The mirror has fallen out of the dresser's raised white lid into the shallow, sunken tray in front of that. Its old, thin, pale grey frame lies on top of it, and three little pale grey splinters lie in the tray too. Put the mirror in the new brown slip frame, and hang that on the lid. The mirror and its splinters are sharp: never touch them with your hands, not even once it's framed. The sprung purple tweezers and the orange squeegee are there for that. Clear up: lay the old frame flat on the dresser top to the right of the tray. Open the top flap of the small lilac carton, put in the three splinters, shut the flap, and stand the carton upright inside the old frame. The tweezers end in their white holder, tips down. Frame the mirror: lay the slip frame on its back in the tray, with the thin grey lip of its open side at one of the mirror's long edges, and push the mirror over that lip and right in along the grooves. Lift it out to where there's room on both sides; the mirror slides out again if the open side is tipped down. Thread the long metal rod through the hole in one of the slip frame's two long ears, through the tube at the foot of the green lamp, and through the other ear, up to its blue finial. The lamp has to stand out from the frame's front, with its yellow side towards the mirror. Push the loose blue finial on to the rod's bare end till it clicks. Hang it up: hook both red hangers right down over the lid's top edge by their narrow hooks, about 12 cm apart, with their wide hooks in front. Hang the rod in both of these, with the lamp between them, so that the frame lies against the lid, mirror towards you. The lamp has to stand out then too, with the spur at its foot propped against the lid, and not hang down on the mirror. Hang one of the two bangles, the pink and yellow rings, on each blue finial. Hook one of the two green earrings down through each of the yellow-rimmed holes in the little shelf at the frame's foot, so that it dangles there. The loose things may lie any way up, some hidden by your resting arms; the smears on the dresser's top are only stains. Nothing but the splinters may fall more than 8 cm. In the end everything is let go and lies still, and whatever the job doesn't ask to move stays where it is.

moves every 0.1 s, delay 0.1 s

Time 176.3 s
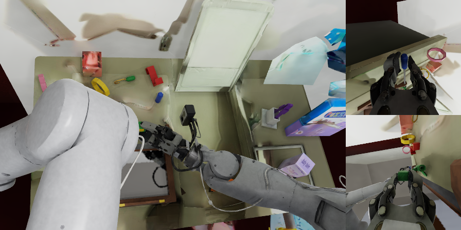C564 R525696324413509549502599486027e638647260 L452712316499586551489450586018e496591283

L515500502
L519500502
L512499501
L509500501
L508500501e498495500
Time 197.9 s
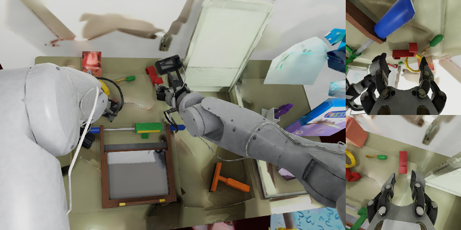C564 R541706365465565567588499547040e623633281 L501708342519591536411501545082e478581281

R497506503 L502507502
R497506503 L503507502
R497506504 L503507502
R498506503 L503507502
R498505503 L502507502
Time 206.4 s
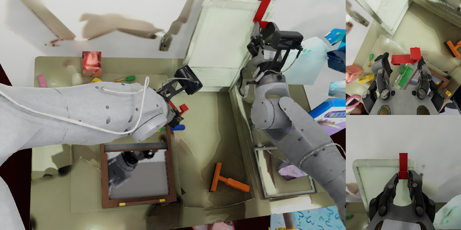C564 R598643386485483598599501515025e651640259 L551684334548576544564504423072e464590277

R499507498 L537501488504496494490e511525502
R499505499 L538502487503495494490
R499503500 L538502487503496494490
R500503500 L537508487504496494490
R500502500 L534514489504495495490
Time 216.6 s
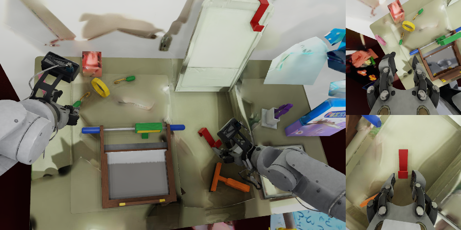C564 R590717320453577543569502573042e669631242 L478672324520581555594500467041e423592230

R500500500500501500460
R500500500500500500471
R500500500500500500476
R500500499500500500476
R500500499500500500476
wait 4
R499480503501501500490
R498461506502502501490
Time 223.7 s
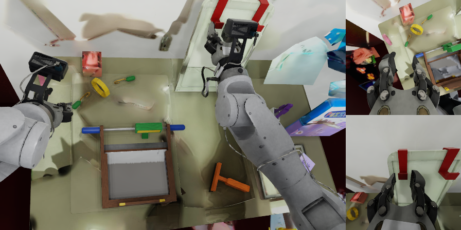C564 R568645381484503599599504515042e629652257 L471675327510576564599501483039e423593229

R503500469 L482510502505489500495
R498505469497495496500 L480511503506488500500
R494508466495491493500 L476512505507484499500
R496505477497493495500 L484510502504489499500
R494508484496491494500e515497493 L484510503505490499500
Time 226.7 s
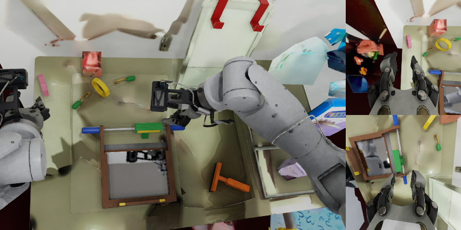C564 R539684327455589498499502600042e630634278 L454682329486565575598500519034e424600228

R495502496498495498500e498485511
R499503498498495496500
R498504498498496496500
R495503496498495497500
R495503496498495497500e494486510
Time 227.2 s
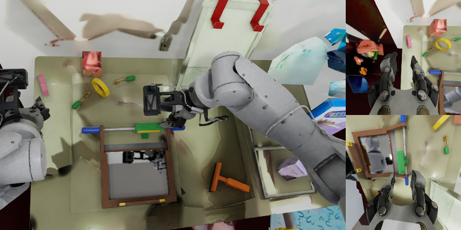C564 R537686324460591491491506599042e626629282 L454682329486565575598500519034e424600228

R495503496498495497500e494483512
R499501499500496497500
hold
hold
hold
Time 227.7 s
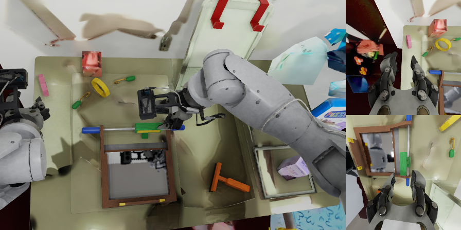C564 R536687323463592487487508599042e624626285 L454682329486565575598500519034e424600228

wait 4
R495510499
R492518498
R493517496
R494515496498500500500
R494513498e494498502
R495513498e496498502
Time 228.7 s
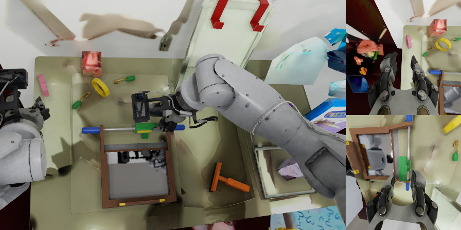C564 R532694322462592486487510599042e621628285 L454682329486565575598500519034e424600228

R498508500
R498506500
R498506499
R497508499
R497509499
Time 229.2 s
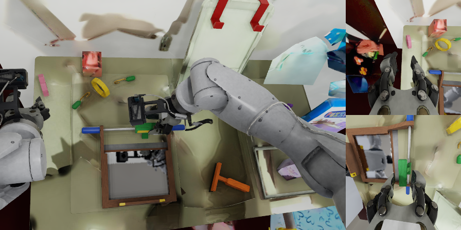C564 R531697322463592486487509599042e619627285 L454682329486565575598500519034e424600228

R497508498
R498505498500500500460
R500503499500500500460
R500502499500500500471
R500501499500500500478
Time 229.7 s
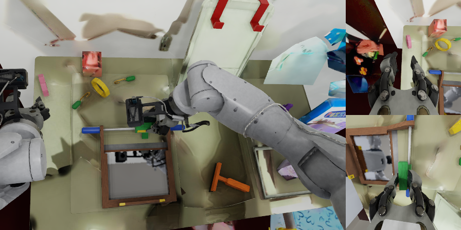C564 R530699322463592486487509599023e618628284 L454682329486565575598500519034e424600228

R500501499500500500478
R501501499500500500478
R501501499
R500501500
hold
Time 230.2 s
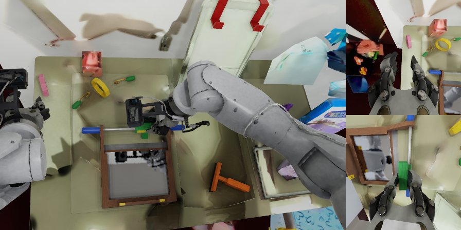C564 R530699322462592486487509599023e618628284 L454682329486565575598500519034e424600228

hold
hold
hold
R494500499
R487500499
R483498498
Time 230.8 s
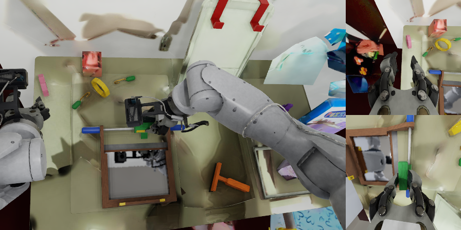C564 R528699322462592486487509599023e617628284 L454682329486565575598500519034e424600228

R484496498
R491488499503500500490
R496481500505500501490
R498471501508500502490
R500465503509500502490
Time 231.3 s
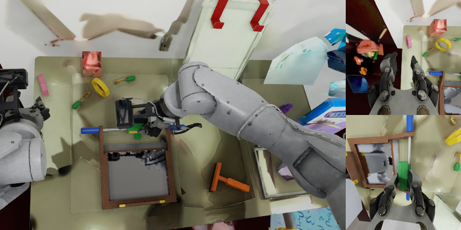C564 R525694320462592491488504599023e616627285 L454682329486565575598500519034e424600228

R500460503511500502490
R500458504512500502490
R500459503513499502490
R501461504515499502490
R502464504515500502490
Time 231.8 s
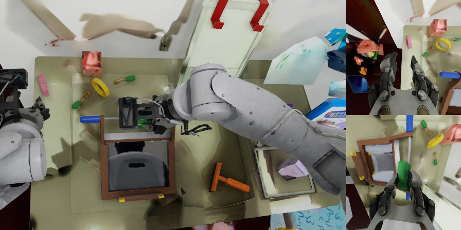C564 R525677320460591510487484598023e624624286 L454682329486565575598500519034e424600228

R502465503515500502490
R501467504515500502490e514485504
R501469505515499502490e513484504
R503471506516499502490
R503473506515500502490
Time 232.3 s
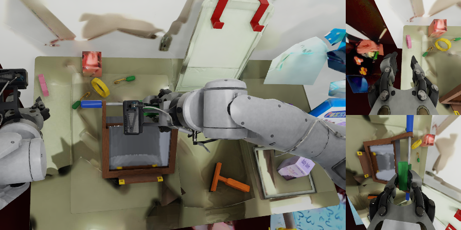C564 R526663322458585532488459591023e630620287 L454682329486565575598500519034e424600228

R503475505515500502490
R503475506515500502490
R503476506515499502490
R503477507515499502490e509488502
R506477508515500502490e511487501
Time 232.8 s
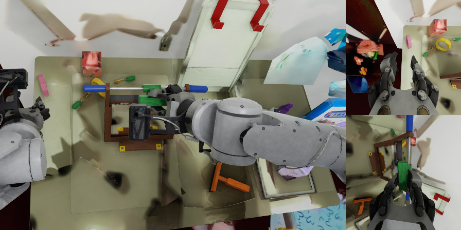C564 R527654325455573552490438578023e635617286 L454682329486565575598500519034e424600228

R509475510515500501490
R518478512510500501490
R527480514506499502490
R522485513504500501490
R524486514
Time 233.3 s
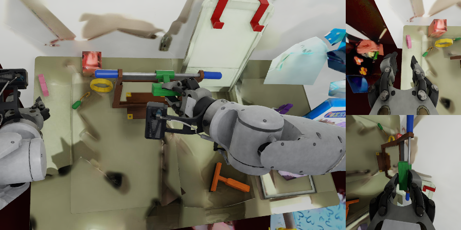C564 R536647330454564561490428568023e644613284 L454682329486565575598500519034e424600228

R528486514500500501490
R525487514
R526487516
R528486514500500501490
R524487513
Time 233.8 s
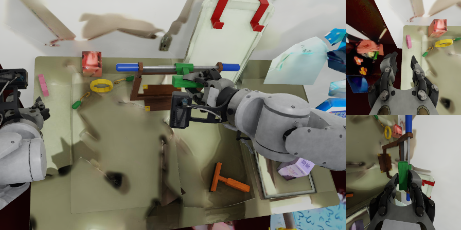C564 R547644335453566559490429570023e653610279 L454682329486565575598500519034e424600228

R526486514e517497486
R529487514500499501490e520497484
R524489513
R526489515500502501490
R529488514
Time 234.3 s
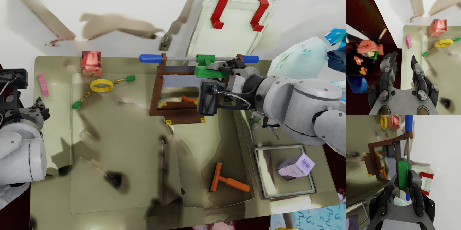C564 R559641340452566557489431571023e662607273 L454682329486565575598500519034e424600228

R526487514500501501490
R527486515
R530485516
R525487514501501501490
R526487514500501501490
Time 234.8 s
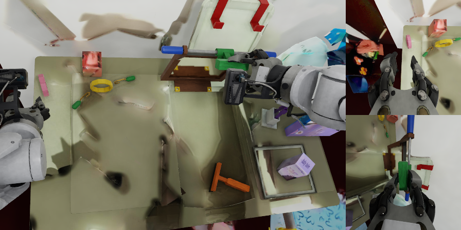C564 R572638346452567557490432572023e668604267 L454682329486564575598500519034e424600228

R529486514
R525486514501502501490
R523488518
R522489521
R518488519
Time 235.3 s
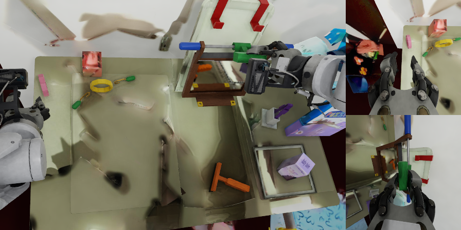C564 R583636353452568555490433574023e671602264 L454682329486564575598500519034e424600228

R510491518503501501490
R505493518504500501490
R502495519504500501490
R498497516504500501490
R497497513503500501490
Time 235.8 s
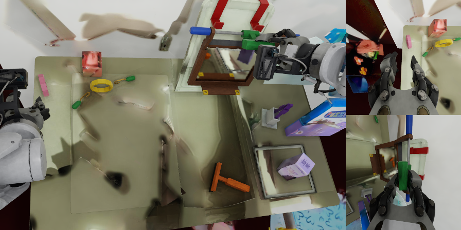C564 R586636361452565559491430571023e670602265 L454682329486564575598500519034e424600228

R497496507
R498495507
R497495508503500501490
R497495509503500501490
R497496508
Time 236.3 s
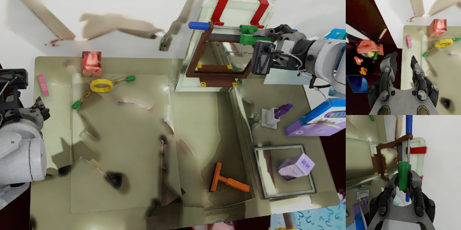C564 R586637364452564560491428569023e669603267 L454682329486564575598500519034e424600228

R498496509502500501490
R498495506
R498494503
R498493502
R498493502
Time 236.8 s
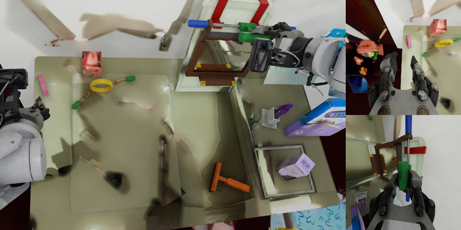C564 R585637366452564560491428569023e668604267 L454682329486564575598500519034e424600228

R498493502
R499494502
R499496501
R499497501
hold
hold
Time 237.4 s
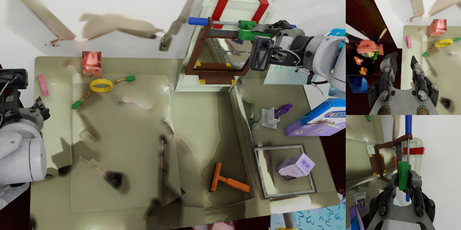C564 R585635367451562561492427568023e668604268 L454682329486564575598500519034e424600228

hold
hold
R499503506503499501490
R498506511505499502490
R497511513505500502490
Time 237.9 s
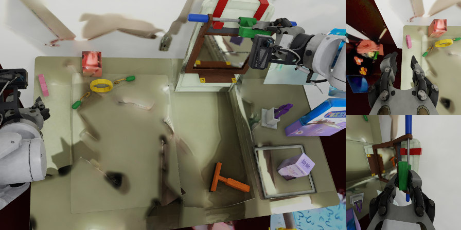C564 R584635369450559563493424565023e667604268 L454682329486564575598500519034e424600228

R496513513504500502490
R497514508505499502490
R498516503507499501490
R500518498507500501490
R501520494506500501490
